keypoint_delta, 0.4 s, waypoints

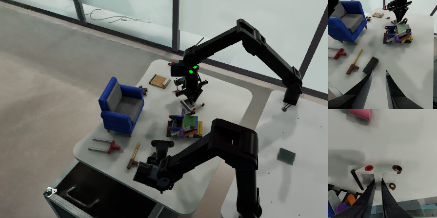R 130 1005 938, 10 98 -15, 86 -1 51, 14. L -9 930 577, 1 60 80, 100 4 -5, 30. Camera 1024, 0 75 66, 100 0 0

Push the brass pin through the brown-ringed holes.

R500500500512500507488500493 L344565488541488495533481519
